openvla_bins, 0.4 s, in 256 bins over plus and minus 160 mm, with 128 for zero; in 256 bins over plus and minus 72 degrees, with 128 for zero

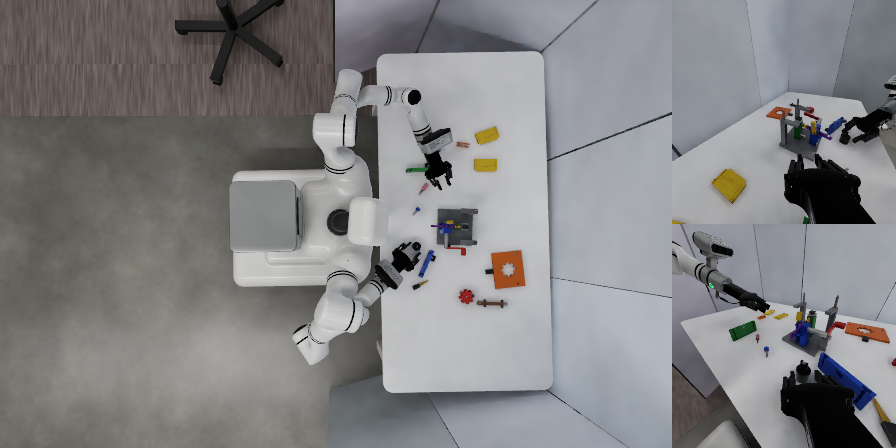R 261 90 1976, 64 -56 52, 66 75 -2, 40. L 357 -132 1911, 41 79 44, -88 47 -2, 21. Camera 2007, 0 -3 -100

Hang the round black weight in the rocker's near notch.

132 125 136 128 128 128 177 128 128 128 128 128 128 97
